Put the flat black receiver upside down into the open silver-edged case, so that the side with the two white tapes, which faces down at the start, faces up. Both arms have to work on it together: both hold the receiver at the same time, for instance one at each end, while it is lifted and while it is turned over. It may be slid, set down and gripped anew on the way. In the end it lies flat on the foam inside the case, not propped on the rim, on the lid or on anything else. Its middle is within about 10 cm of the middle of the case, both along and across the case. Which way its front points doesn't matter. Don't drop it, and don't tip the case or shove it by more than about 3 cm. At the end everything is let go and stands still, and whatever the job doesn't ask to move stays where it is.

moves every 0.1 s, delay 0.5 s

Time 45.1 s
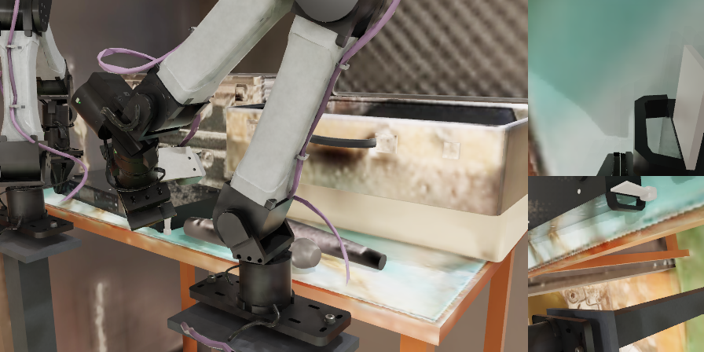C513 R449553448480558579540578452090 L378574539497600495567505574000

L517474491497501497500
L527484488495502496500
L539490488496502495500
L547491491497502494500
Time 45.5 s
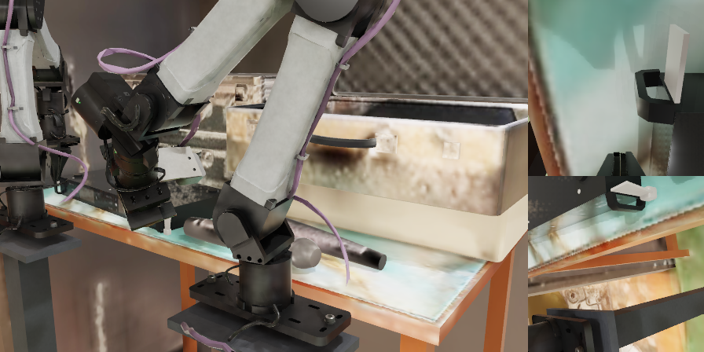C513 R449553448480558579540578452090 L378563539498600502567500574000

L545491492499500494500
L545493491498499494500
L546495490498498494500
L548496489497499493500
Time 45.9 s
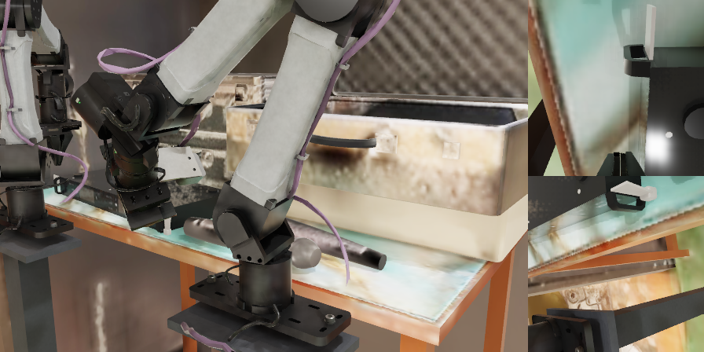C513 R449553448480558579540578452090 L381558538499600501569501573000

L549496489497499493500
L549496489497498494500
L549496489498498494500
L549496491498498494500
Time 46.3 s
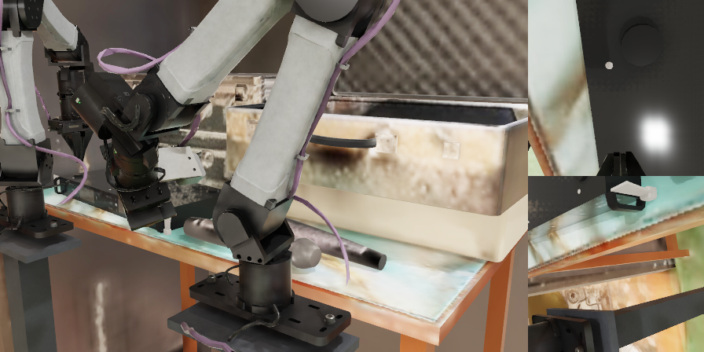C513 R449553448480558579540578452090 L395556537503600501572498569000

L549496494499497493500
L549496497499497493500
L551497498499498493500
L552498499499498494500
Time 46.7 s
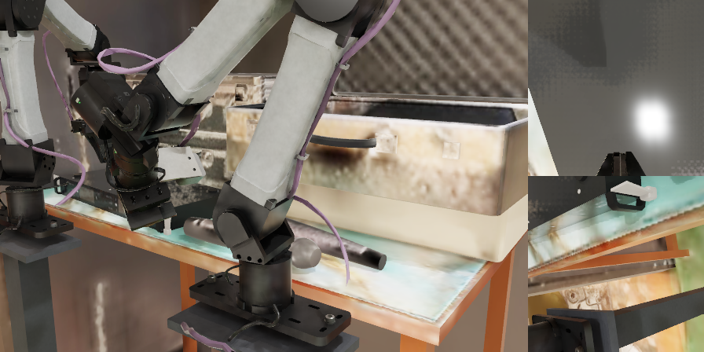C513 R449553448480558579540578452090 L409555534507600499575495566000

L543499499499498494500
L544499499499498494500
L546500498498498494500
L542500498498499495500
